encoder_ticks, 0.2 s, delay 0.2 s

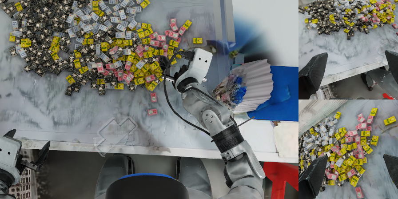R joints -29 -19 25 9 78 20 -36, 369 -71 124, 73 22 -64, -18 -85 -50, 82. L joints 19 19 56 -35 4 41 -81, 168 285 197, 76 -31 -58, -36 -93 2, 82. Camera 97 5 1076, 18 0 -98, -2 -100 0
1723,1837,2338,2154,2930,2279,1639,82,2267,2260,2683,1648,2088,2513,1121,82

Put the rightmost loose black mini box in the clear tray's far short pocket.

1620,1842,2476,2248,3074,2257,1397,82,2267,2260,2683,1648,2088,2513,1121,82
